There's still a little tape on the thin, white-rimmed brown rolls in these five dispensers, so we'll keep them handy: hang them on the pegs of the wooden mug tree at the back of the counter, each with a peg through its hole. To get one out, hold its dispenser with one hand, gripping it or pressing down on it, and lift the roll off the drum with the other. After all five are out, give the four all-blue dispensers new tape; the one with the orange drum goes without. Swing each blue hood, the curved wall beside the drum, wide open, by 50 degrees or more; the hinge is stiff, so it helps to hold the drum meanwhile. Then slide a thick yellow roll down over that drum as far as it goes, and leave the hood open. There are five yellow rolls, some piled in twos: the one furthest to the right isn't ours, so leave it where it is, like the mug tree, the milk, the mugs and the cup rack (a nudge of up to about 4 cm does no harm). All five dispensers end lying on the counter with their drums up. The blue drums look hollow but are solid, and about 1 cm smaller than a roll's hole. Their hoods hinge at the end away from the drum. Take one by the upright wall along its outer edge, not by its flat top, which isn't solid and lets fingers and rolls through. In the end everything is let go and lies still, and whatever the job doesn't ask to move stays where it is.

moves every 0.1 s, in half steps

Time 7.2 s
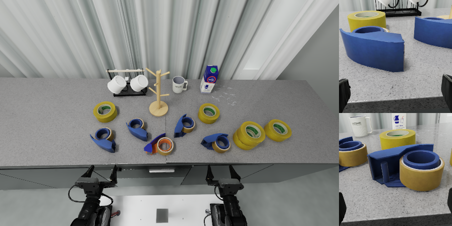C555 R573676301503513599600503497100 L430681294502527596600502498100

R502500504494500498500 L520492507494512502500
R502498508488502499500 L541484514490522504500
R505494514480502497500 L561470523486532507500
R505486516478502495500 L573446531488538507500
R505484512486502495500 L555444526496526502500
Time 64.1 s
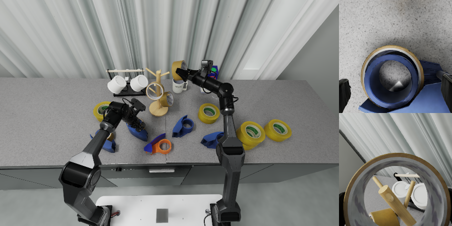C555 R518613396420500559551551569091 L461671354510595530575513436099

R491450474508498508490 L492470502508498500500
R491452474508498508490 L492472500508498502500
R491452474508500506490 L490472500508498502500
R491452474508500506490 L490474500506498502500
R491450472508498506490 L492474500506498502500
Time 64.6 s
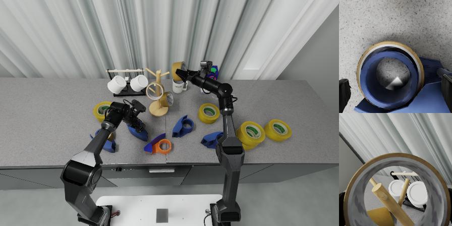C555 R519616397420502560553551568091 L461674354509596526575511435099

R489444468508498508490 L492468502510498500500
R489442468508498508490 L492462504512498499500
R488440466508496510490 L492458504512498499500
R488438466508496510490 L492456506514498499500
R488436466508496510490 L492456506514498499500
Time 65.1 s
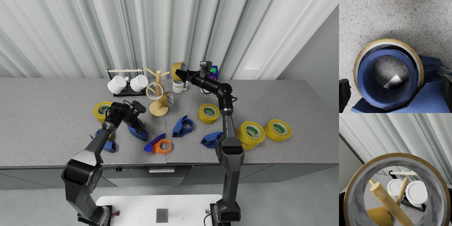C555 R519616397420502561553550568091 L461675353508596525575510435099

R491442468508498510490 L492456506514498499500
R493454474506498508490 L494460506512498499500
R497472484504498504490 L496468506510500500500
R500494496 L498478506508500500500
R502506504 L500488504
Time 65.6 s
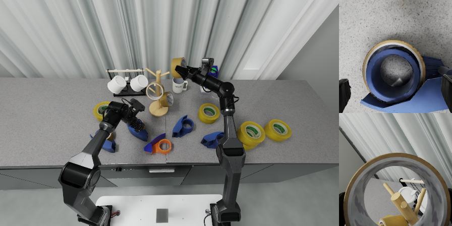C555 R517607393420496559550549571091 L460671354508595529576513436099

R502512506 L500494504
R500512506 L500498504
R502512504
R502508504
R502506502
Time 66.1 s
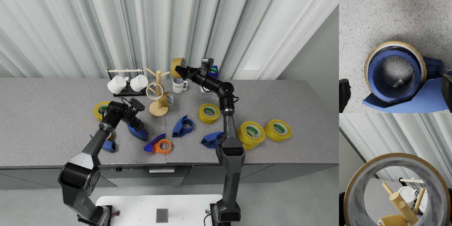C555 R517608394420496559550550571091 L460670354508595530576514436099

R500504500
hold
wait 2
R488510503
R474518507
R462520510
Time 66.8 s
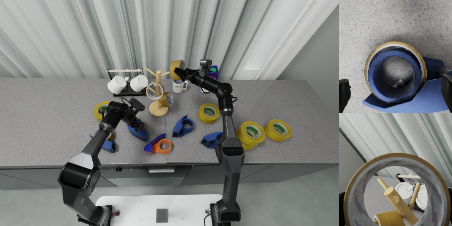C555 R516612395419499559550551570091 L460670354508595530576514436099

R454514508
R452514508
R455520512
R457522514
R457522516504502502490
